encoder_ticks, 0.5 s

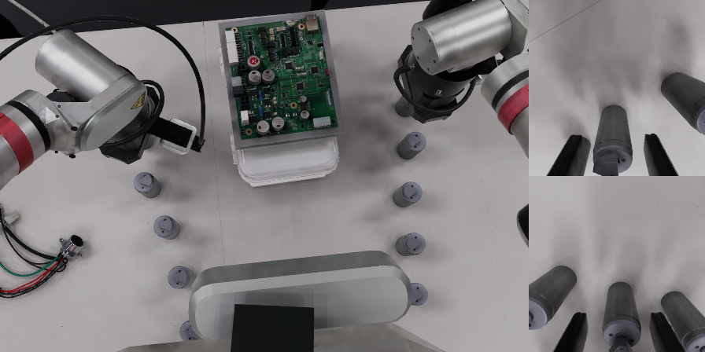R joints -52 -38 37 -52 -52 68 11, 403 -279 60, 1 1 -100, -100 -9 -1, 54. L joints -66 33 -69 -58 -116 -60 -17, 388 169 57, 0 0 -100, -91 41 0, 53. Camera 134 -9 944, 18 -2 -98, -10 -99 0
1456,1616,2469,1459,1456,2823,2169,54,1299,2425,1257,1391,729,1361,1851,53

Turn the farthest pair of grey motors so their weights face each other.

1458,1573,2484,1367,1455,2870,2128,55,1281,2469,1252,1310,726,1325,1862,54
